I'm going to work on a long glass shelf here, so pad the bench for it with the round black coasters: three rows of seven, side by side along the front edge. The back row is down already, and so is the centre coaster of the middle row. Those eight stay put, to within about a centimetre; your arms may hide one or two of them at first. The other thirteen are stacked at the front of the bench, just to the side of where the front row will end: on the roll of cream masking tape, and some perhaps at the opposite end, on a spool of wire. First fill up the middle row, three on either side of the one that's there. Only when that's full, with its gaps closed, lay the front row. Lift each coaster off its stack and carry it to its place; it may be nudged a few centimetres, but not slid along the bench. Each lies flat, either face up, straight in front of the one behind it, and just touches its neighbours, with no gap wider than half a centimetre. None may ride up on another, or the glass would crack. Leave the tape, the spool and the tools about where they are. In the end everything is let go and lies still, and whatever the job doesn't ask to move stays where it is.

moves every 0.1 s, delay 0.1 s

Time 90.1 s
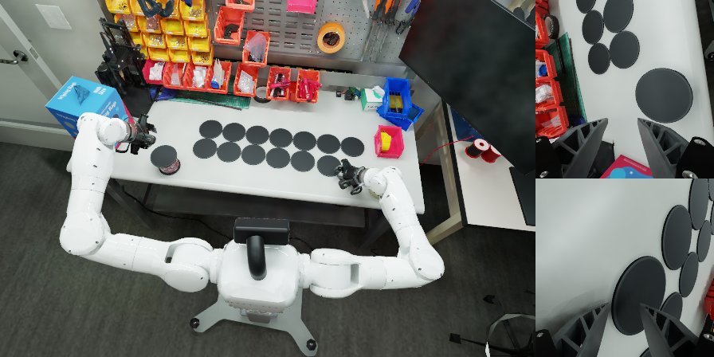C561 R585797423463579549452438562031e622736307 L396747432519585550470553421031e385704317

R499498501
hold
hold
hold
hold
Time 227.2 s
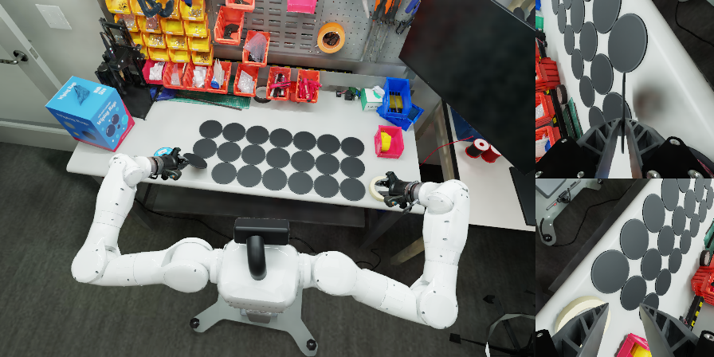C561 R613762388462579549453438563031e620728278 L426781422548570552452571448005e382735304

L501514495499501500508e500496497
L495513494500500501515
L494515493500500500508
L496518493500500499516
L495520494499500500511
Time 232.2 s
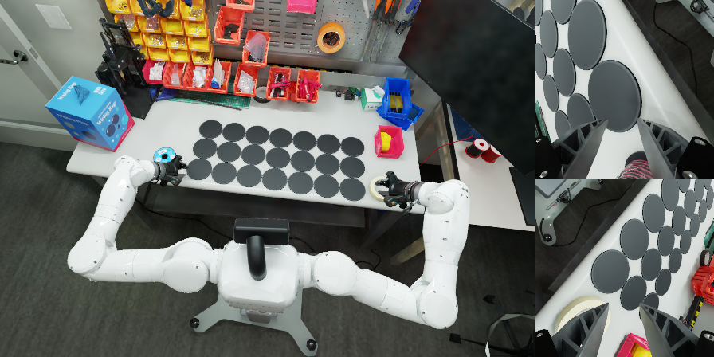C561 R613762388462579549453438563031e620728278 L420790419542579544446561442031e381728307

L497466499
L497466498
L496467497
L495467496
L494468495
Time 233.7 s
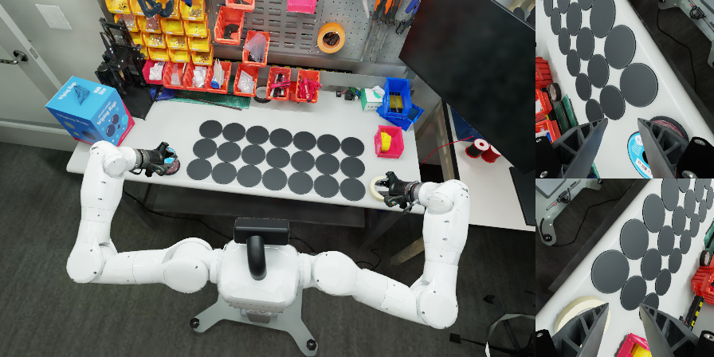C561 R613762388462579549453438563031e620728278 L415763415542579545446562443031e381729305

hold
hold
hold
hold
hold
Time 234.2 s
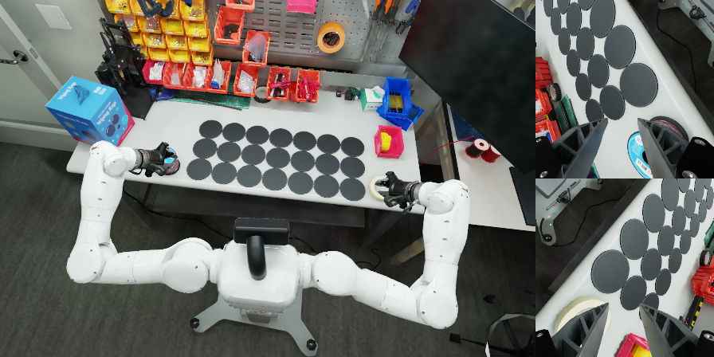C561 R613762388462579549453438563031e620728278 L415763415542579545446562443031e381729305

hold
hold
hold
hold
hold
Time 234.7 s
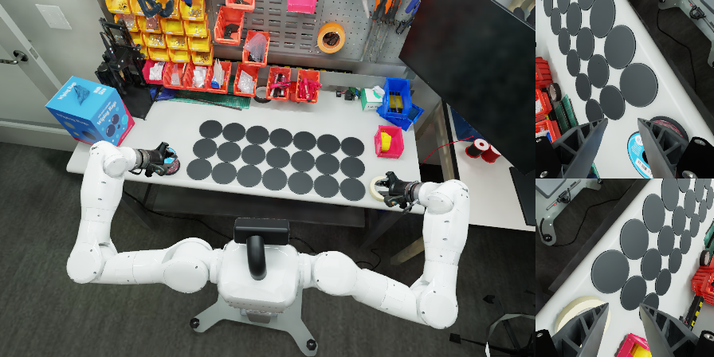C561 R613762388462579549453438563031e620728278 L415763415542579545446562443031e381729305

done
